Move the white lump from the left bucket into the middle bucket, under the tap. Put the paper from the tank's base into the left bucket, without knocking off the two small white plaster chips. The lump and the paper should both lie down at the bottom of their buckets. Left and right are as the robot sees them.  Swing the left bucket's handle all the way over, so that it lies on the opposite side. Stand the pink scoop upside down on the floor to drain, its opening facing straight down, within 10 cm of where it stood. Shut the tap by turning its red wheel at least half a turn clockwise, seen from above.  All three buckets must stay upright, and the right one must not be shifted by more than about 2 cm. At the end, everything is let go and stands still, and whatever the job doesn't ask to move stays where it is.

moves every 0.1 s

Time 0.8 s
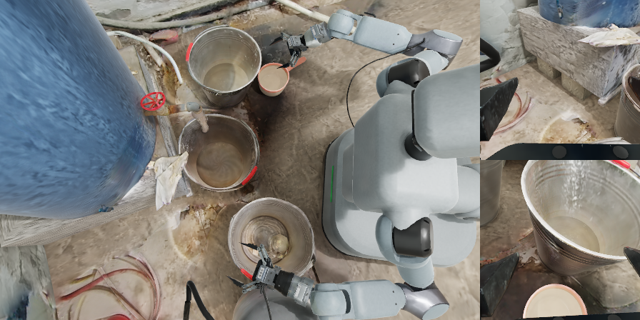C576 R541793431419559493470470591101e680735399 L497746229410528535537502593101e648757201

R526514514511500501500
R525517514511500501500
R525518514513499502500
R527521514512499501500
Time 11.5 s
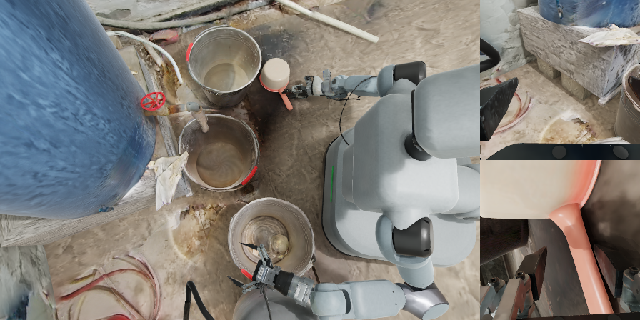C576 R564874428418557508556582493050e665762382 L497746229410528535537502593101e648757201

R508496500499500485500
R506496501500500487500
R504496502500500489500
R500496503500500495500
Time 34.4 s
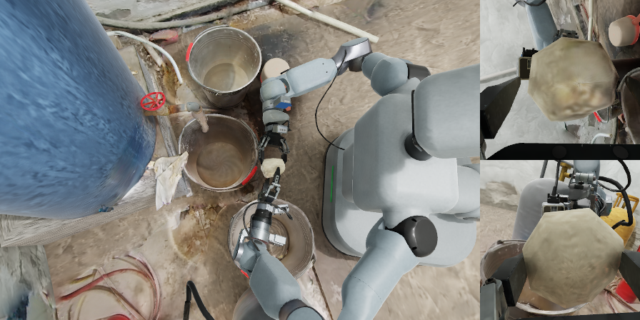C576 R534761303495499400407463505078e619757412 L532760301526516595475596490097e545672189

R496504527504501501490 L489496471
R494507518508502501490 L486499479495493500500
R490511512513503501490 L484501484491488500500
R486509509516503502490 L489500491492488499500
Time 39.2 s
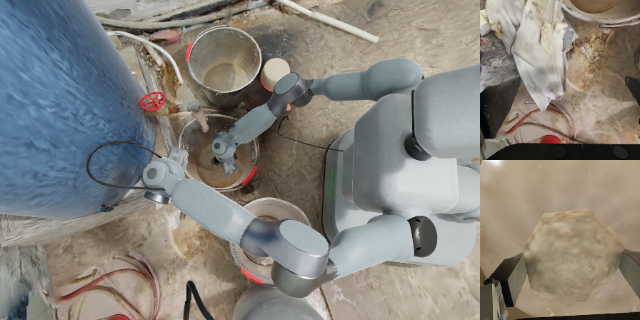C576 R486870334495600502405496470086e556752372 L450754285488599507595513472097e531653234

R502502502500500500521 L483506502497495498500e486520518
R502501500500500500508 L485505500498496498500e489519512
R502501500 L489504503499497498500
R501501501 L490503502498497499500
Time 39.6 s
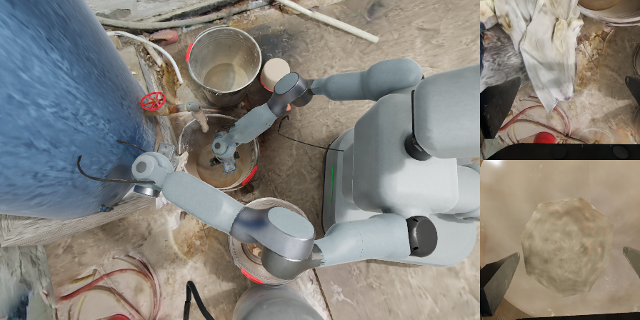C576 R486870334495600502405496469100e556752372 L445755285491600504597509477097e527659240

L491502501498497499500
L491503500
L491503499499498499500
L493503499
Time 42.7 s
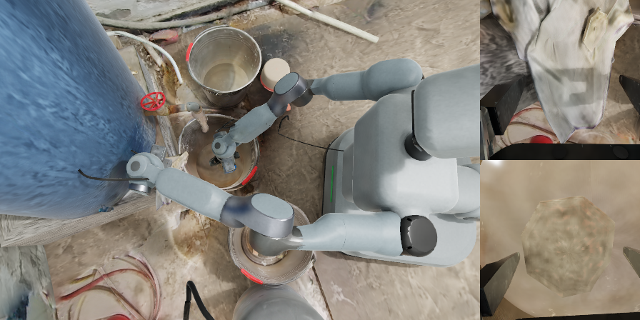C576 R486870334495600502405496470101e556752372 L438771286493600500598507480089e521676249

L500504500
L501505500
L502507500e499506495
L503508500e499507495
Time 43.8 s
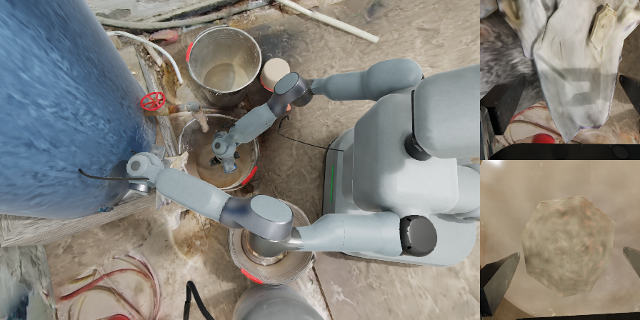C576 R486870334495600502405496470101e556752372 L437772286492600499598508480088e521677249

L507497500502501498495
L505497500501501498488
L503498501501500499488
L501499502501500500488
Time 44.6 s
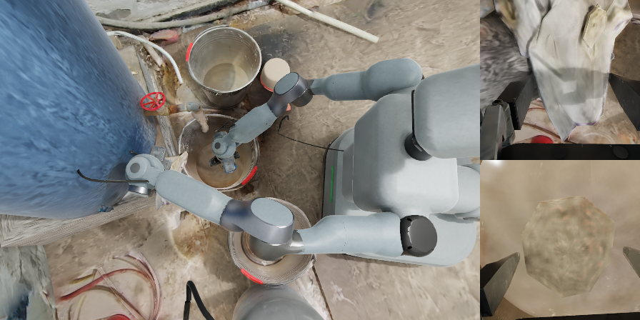C576 R486870334495600502405496470101e556752372 L438770286493600501598507480070e521676247

L502501501500500499494
L501501501500501499494
L500501500500500500494
L500502499500500500504
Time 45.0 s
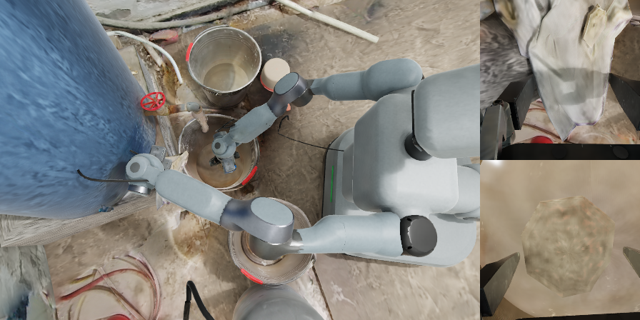C576 R486870334495600502405496470101e556752372 L438770286493600501598507480070e521676247

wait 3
L501497499
L502493499
L503487498
L503482498
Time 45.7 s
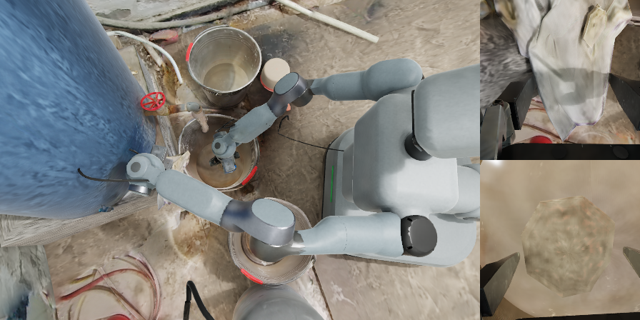C576 R486870334495600502405496470101e556752372 L440768286494600501598506479070e522674246

L504480497
L506481497
L503487498
L500493500
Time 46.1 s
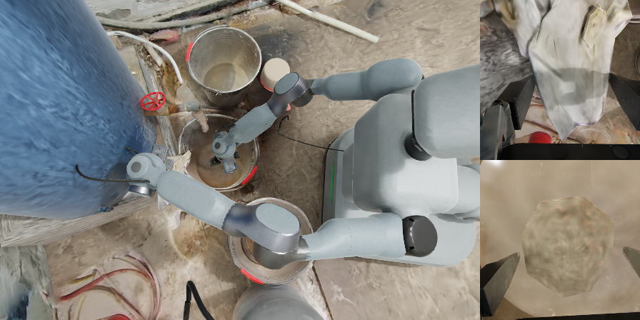C576 R486870334495600502405496470101e556752372 L441763285494600501598506480070e523670243

L499497500
L499497500
L498496500
L498496500
L498496500
L499498500
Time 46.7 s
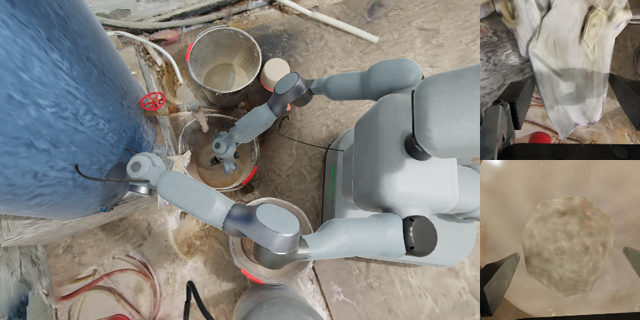C576 R486870334495600502405496470101e556752372 L441763285494600501598506480070e523669242

hold
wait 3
L513499494500503500500
L527500489500506500500
L536500486500508500500
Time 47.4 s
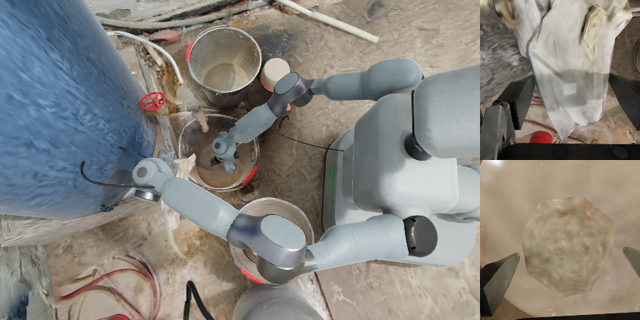C576 R486870334495600502405496470101e556752372 L447762281493600502597508475070e525665235

L529502493500506500500
L529507495499505499500
L533512494499506499500
L535513493500506499500
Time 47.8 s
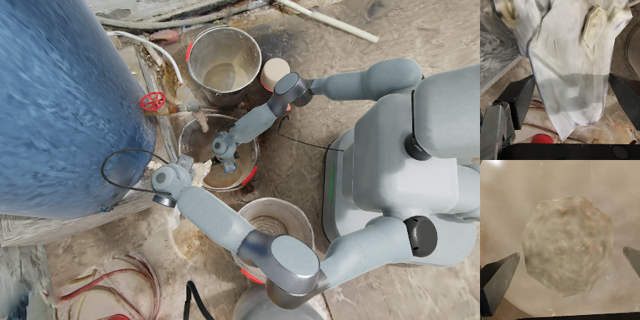C576 R486870334495600502405496470101e556752372 L458765278493600502594508468070e530659225

L535513494500506499500
L536514495499507500500
L538515494499507500500
L527511496500504499500
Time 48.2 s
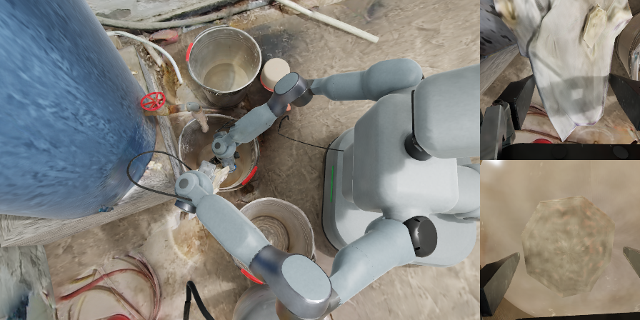C576 R486870334495600502405496470101e556752372 L471769275493600503591508460070e534657216

L525511496500504499500
L529512495499505500500
L537515493499506499500
L525510496500504499500
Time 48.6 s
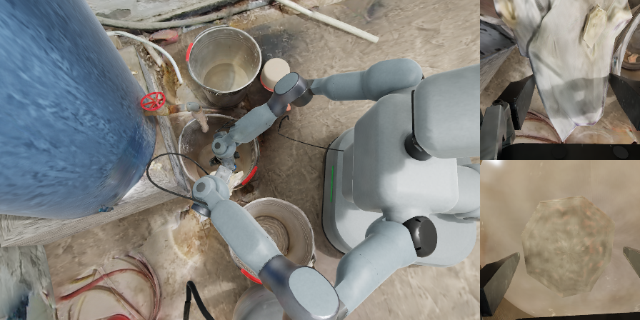C576 R486870334495600502405496470101e556752372 L482774273493600503589508455070e537656210

L525510494500505499500
L529511493500507500500
L535514492499508499500
R501485499 L531512491499509499500
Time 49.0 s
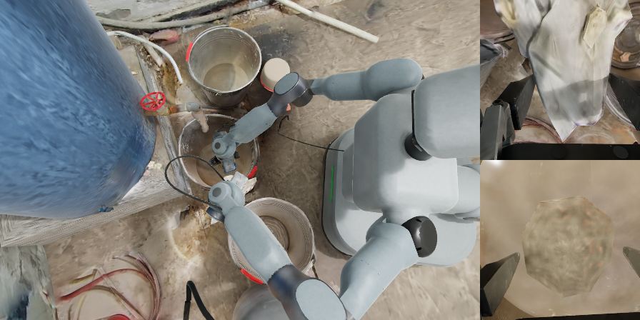C576 R487870335495600502405496470101e556751373 L492778270493600503584507446070e540656205

R502470499 L528510491500510499500
R499461496e496484524 L527510490500510500500
R498473492e495488514 L519507493500507500500
R500474495499500501496 L516506494500506499500
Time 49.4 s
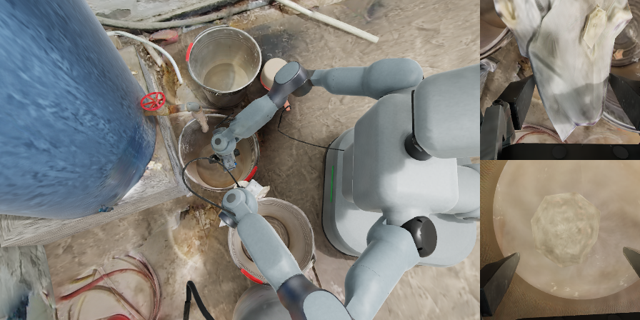C576 R487858335495600502405496470100e556747381 L500781267494600504577507437070e544656200

R505469497498501500500 L514505492500507500500
R502462497497501501500 L517506491500508500500
R500473495 L512504494500506499500
R502474495498500501492 L511504494500507499500
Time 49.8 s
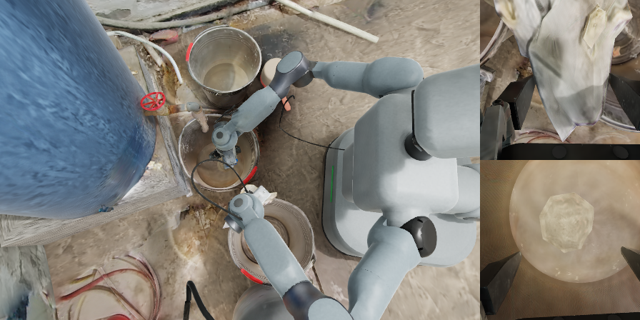C576 R489846335495600500404495472097e557743389 L505782264495600505570508429070e546656197

R505468496497502501492 L511504491499509500500
R503461497496502501495 L515505489500509500500
R502473496497501501500 L510503493500506500500
R502474496497501501493 L509503493500507499500
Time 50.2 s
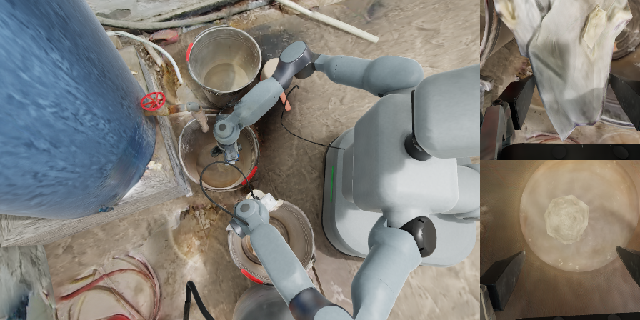C576 R490835335494600496403493476090e558739395 L508784261495600506561508421070e549656193

R505469497497502501493 L509503491500511500500
R503461498496502502494e501481519 L512504487500511500500
R502473496497501501500e499483513 L509503492500507499500
R502474500498501501500 L508503493500507499500
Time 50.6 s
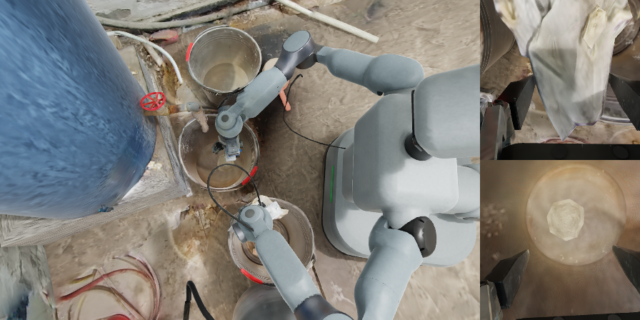C576 R492823334493599492403491479084e560734402 L511785257496600506550508414070e552656190

R506469500496502501500 L507504491499509500500
R504462501495503502500 L510504489500510500500
R503474499497501501500 L507503493500507500500
R504475499497501501500e502483512 L507504493500506499500
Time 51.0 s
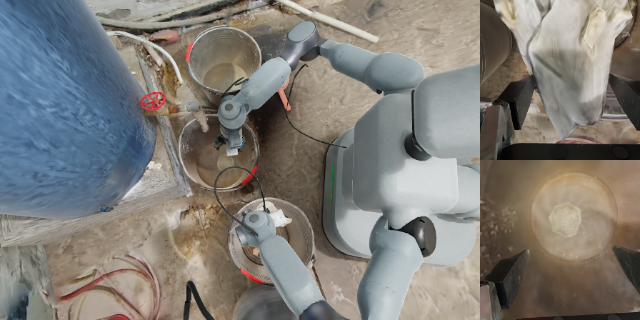C576 R494812335492599487402490483084e562730407 L514786253496600506539507408070e554657188

R506469501496503501500e505480517 L507505493500509499500
R503462505496504502500 L509507491500509500500
R504475501496502501500 L507505494500506500500
R504475501496502501500 L507505495500505499500
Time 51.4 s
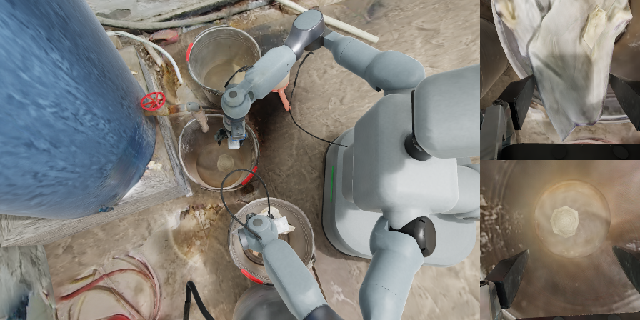C576 R496800337490598482401488489084e565724413 L516788251497600507529507404070e556658186

R506469502495503501500e509482515 L506507494500507500500
R504462503495503502500e510478518 L508509492500508500500
R501475503498501502500 L507506495500505499500
R502476502497501502500 L509513494500506499500
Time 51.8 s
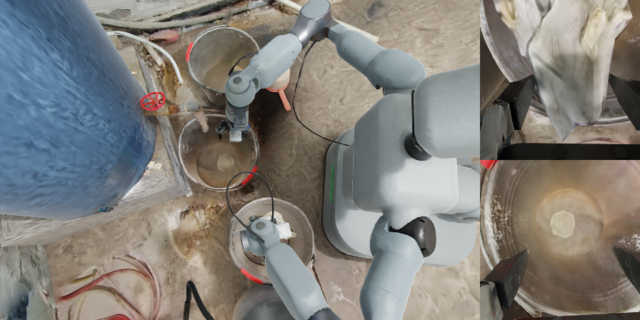C576 R497789338487596477401485493084e569718419 L517790248497600507519507402070e557660184

R502469503495502502500 L510522491500510500500
R499461505495502503500e511479514 L517528489500511498500
R500475502497501502500e505480509 L513518494500506498500
R497476503498500503500 L510522496500504499500
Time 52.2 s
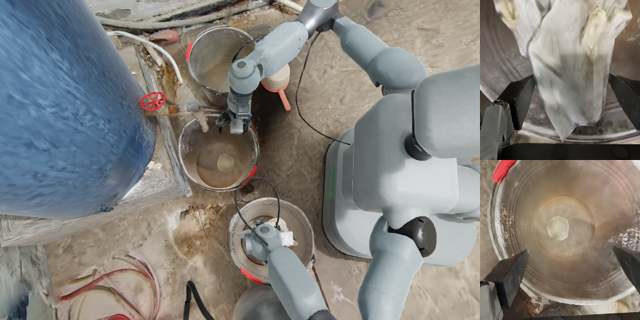C576 R497777340484595472402482497084e573712423 L520799245498600507507507400070e556663183

R497471503496499503500 L508531497500505500500
R493463505495499505500 L512538495500504498500
R496477503497500503500e506484507 L507524496
R495478502498499503500e504482505 L506524496499502499500
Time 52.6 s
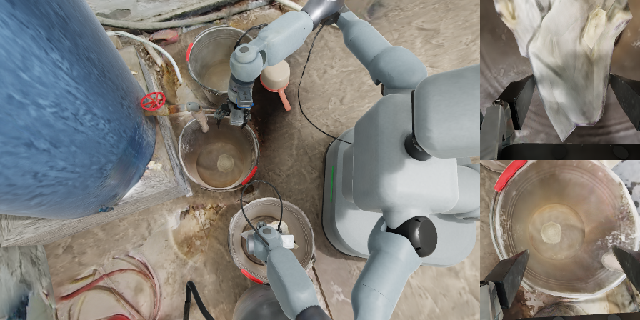C576 R496766341480592466403478497084e576707426 L523810244499600508502508400070e551669184

R492471504498498504500 L504531498
R489464505496498505500 L508538497500502499500
R487464505496497506500 L505536498
R485465506496497506500 L504533498499501499500
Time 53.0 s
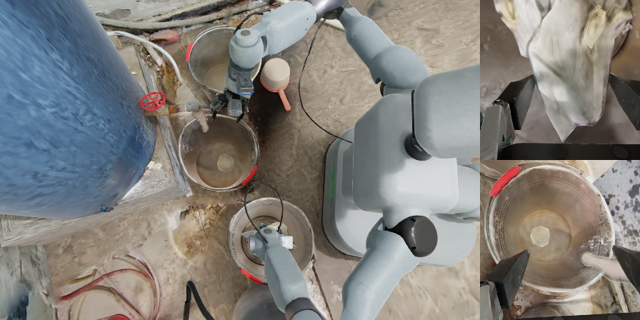C576 R492753343475589461405471495084e577703427 L524824244499600508499508400070e545676188

R485465505496497506500e503484503 L503531498
R490478504498498504500e503484503 L502521499
R489479506498498504500 L502521498
R487473505497497505500 L499526500
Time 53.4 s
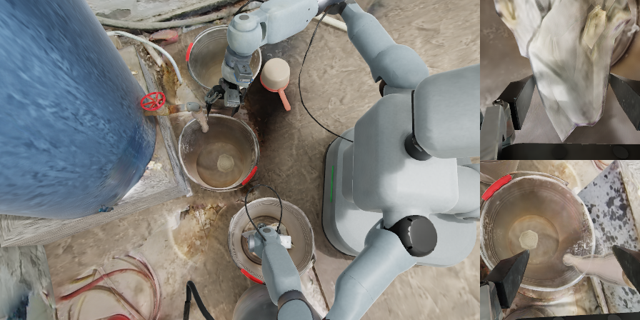C576 R487742345471585456407464492084e578698428 L525833244500600507499507400070e540682191

R483465507497497506500 L502532499
R489476503498498504500 L501521499
R489477503497498504500 L501521499
R488472503497496505500e500488500 L499527500
